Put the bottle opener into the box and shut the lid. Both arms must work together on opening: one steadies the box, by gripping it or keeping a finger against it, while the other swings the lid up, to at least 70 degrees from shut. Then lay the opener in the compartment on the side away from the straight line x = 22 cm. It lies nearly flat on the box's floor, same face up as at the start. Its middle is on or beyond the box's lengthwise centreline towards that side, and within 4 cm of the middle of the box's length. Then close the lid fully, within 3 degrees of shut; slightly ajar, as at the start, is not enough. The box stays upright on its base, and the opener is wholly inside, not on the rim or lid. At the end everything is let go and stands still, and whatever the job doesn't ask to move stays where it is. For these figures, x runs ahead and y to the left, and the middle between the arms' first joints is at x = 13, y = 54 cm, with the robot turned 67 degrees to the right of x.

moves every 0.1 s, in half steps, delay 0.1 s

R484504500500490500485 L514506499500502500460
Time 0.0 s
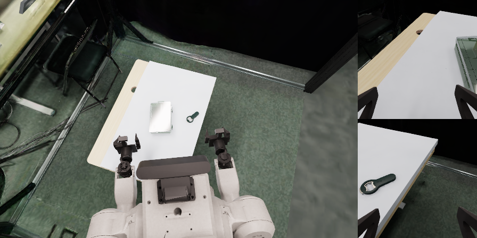C568 R545796356488538592599499513089e560780198 L423791346489535593599501511089e446781188

R470510499498480498485 L536510500500508500460
R452512499496470496493 L552518499500512500460
R448512501496464496500 L560520500500512498460
R444514499496462496500 L560522498500514498461
R448514499496464496500 L561524496500514500477
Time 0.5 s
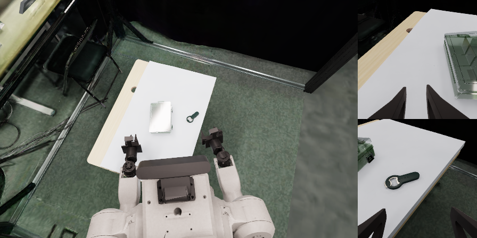C568 R534797356468540586594499535074e569780202 L432794346494535593600501506013e446780188

R446514499496464496500 L561524496498514500500
R446512501496462496500 L561524496498514500500
R447514503496462496500 L561522496500514500500
R449514505496464496500 L560522498500514500500
R447516507496464496500 L560522498500514498500
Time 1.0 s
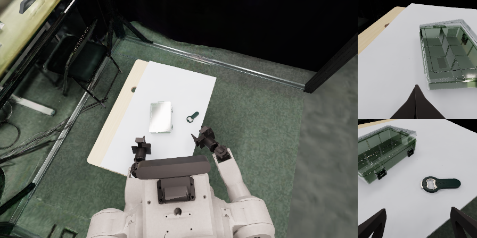C568 R518800355443543570577498564074e583781214 L446800346504536593600501495000e445780187

R445516509496464496500 L562522498500514498500
R446518513498464496500 L560522498500512500500
R448520517498464496500 L560520500500514500500
R454522520498466496500 L556516501500512498500
R464518523500472496500 L546512501500510500500
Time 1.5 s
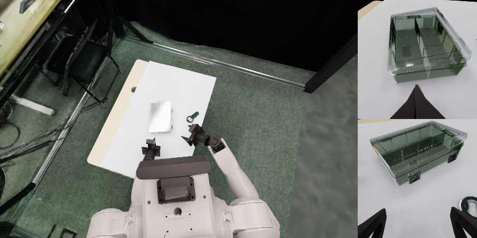C568 R502805355424547545551500586074e590782232 L460807345513538592599500485000e446780187

R472514521500480496500 L540510500502510500500
R487508513500490498500 L526502501502506498500
R489510509500490498500 L520502500500506498500
R485516505498488498500 L522502500
R485516507498488498500 L524502500502506500500
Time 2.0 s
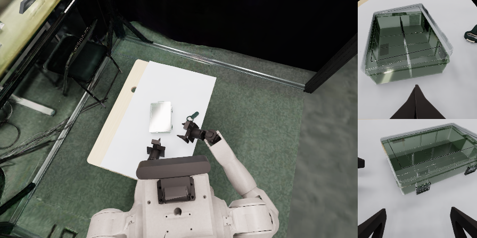C568 R495808357419549533537500593074e591783244 L467810346518537591598500481000e446781188

R491504511502492500500 L524502498
R493506509500492500500 L520502498
R492512503498492498500 L516502500500504498500
R491512505500492498500 L516500500e489502505
R493508507500494500500 L518500500502506500500
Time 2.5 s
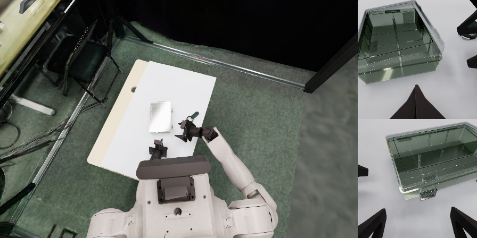C568 R491810359417549526530500595074e590783250 L470811345519538591598501479000e446781189

R499506506 L514498499
R502504502 L506498499
R502504498 L506496499
R502504498 L506496501
R502504498 L502496500
R502504498
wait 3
R486512503500498500500 L501500508498500498505
R475520506500496498500 L503502514
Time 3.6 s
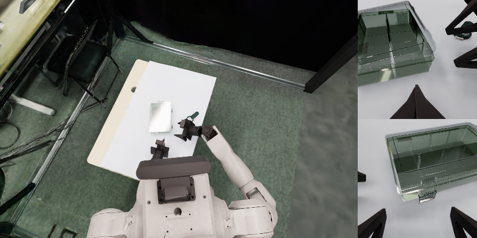C568 R490811360416550524527500596074e590783253 L473811346522537590597500476000e444781190

R473522509 L504500519
R477510514502498500500 L503504514
R483504510 L501504508
R487504507 L501504508
R487506507 L503504510
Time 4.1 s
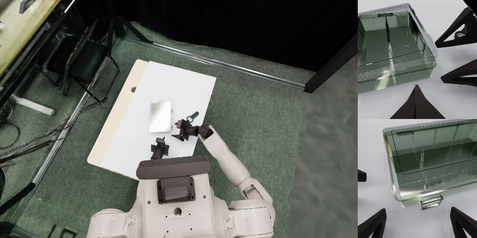C568 R486816361417551522525500597074e587784256 L473811348522537590597500476000e444782192

R485506507 L503504514
R483504506 L503504514
R485504507 L503504512
R489504507 L503504510
R493500505500500500495 L502504504
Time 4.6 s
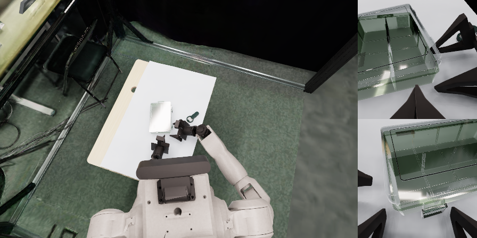C568 R483818361416551521524500597074e584784257 L473812351522537590597500476000e445783195

R497498506500500500495
R499498506502500500490
R500498504502502500490
R500498502500502500490
R500498502500500500490
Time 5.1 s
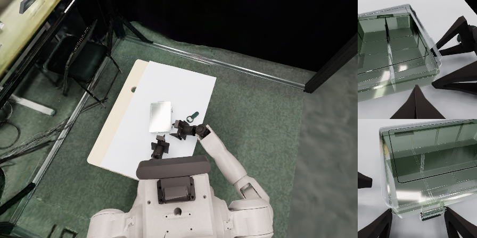C568 R482818362416550521524499597059e584785257 L473812352522537590597500476000e445784195

R500500502500500500490
R500500502500500500490
R500498500500500500495
R500498500500500500495
R500500500500500500495
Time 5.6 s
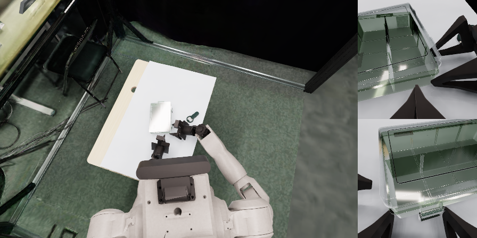C568 R482818362416550521524499597056e584785257 L473812352522537590597500476000e445784195

R500502500500500500505
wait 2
L501502512500502500500
L502506522502504500500
L500502524
L498496520
L499490508
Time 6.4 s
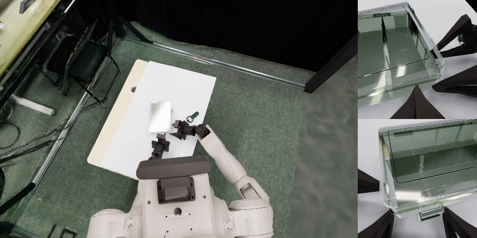C568 R482818362416550521524499597056e584785257 L474813355524537590597500474000e445785198

L500486504
L497476506
L497468508
L485454513
L472438519
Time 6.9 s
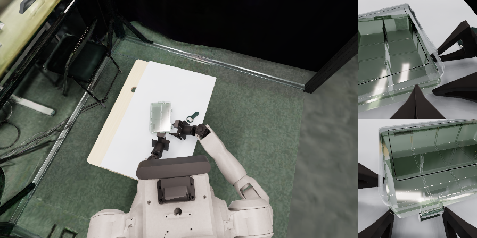C568 R482818362416550522525499597056e584785257 L474811355524538589597499474000e445785199

L444416521504496500500
L424404521506492503500
L418422516506490503500
L427450511504488502500
L437468508502490502500
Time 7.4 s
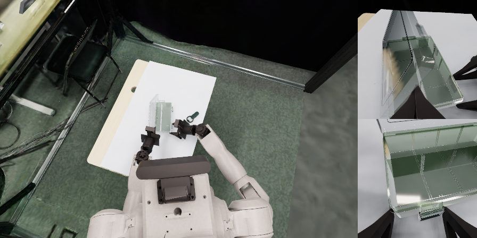C568 R482817363416550522525499597056e584785258 L461795358521538590597499478000e441786202

L457480506502492502500
L463488504502494500500
L463494506502494500500
L463496506502494502500
L467496505504494502500
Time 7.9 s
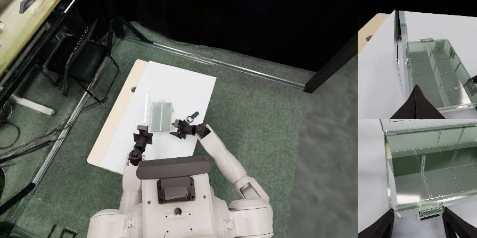C568 R482817363416550522525499597056e584785258 L449792359516538591599499484000e439786202

L476498504
L478502502500496500500
L480502502
L484502502500496502500
L482500502
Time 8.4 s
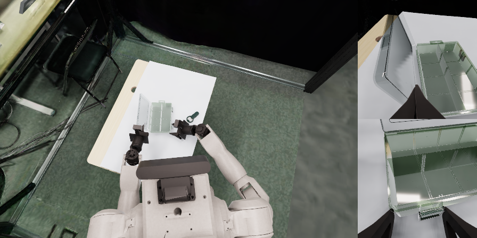C568 R482817362416550521524499597056e584785258 L444792360513537592599499487000e439786202

L482500502
L486500503
L494498501
hold
hold
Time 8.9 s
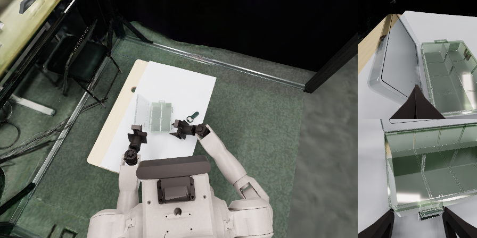C568 R482817362416550521524499597056e584785258 L441792360511537592599500488000e438786203

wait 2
R500500500500500500519 L524496500498506502500
R500500500500500500519 L548496499491516505500
R510492497500500500513 L568494501489522507500
R520486496 L570490503491524507500
R521486492 L556490503493518507500
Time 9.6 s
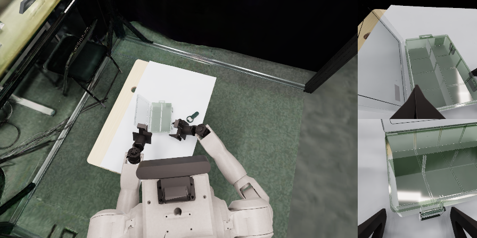C568 R482817362416550521524499597074e584784257 L451793360520544588597501477000e435787205

R541480490 L557494510493518507500
R556472483500502500500 L565496516493518505500
R562472480 L566496523493518505500
R561480472498504498500 L560500528493516505540
R559482468498506498500 L563502530494516503540
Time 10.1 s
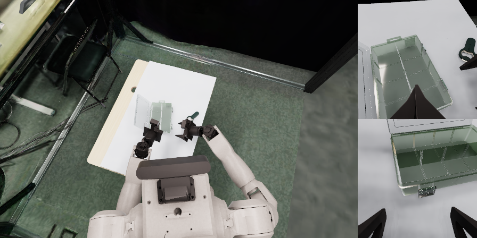C568 R492811359416549523526499597074e591782253 L466792362531550581593503463000e430788214

R556484465498508500500 L559504530496514504533
R558490461498510500500 L561506532496514504513
R558492460498510500500 L561510534495514506500
R554492457498510500500 L561510536496514504500
R554494457500512498500 L561510536494516503500
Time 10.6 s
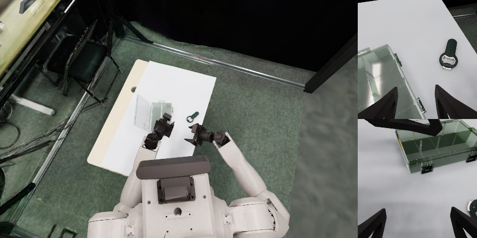C568 R507806351418550529533500594074e602778239 L484795369540556572586504449043e430790230

R555492455500512500500 L561516536493516505500
R553494453498510500500 L557516536493514505500
R555494455498510500500 L557520534491516507500
R552490459500510500500 L557524532489518507500
R548490463500510500500 L551524531491516507500
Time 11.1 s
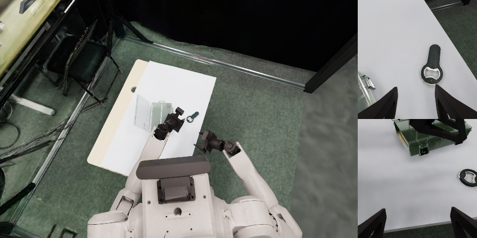C568 R520804343422550537542500591074e608772224 L498799376547562563579503438043e431789244

R529498471 L530512523495508506500
R510500485 L522512518496506504500
L525516514496508504500
R498494502 L523522512493508505500
R498494502 L523512510496508504500
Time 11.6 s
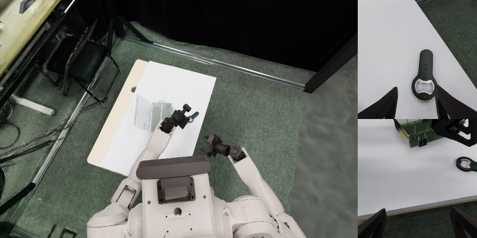C568 R527804337424551540547500588074e611767216 L508805381550568553571502430043e432787257

R500496502 L517506512498506502500
L513506509498504502500
L511508507498504502500e515498512
L514508505498504502500e517498512
L518508506496504502500
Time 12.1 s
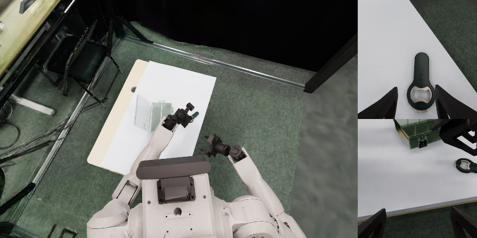C568 R527803337424550540546500589074e611767216 L512808382551571549568501427043e433786262

L514506505
L506500505
hold
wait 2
L515520508496502504500
L527532515493504507500
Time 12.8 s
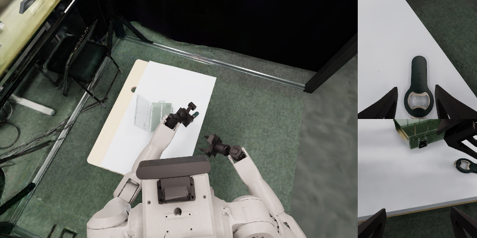C568 R527803337424550540546500589074e611767216 L514809383551572547567501425043e435786264

L526526517493504507500
L521516516
L517516516
L513520513
L511516509
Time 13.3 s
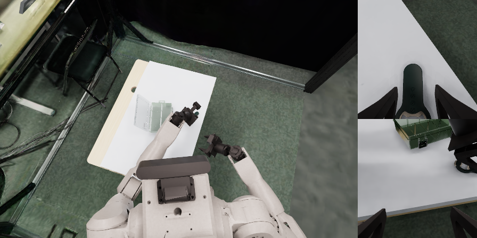C568 R527803337424550540546500589074e611767216 L519816386550576542565500424043e439784269

L509510511500500502500
L509508511
L507508511e520500502
L507508509e522500498
L514508501
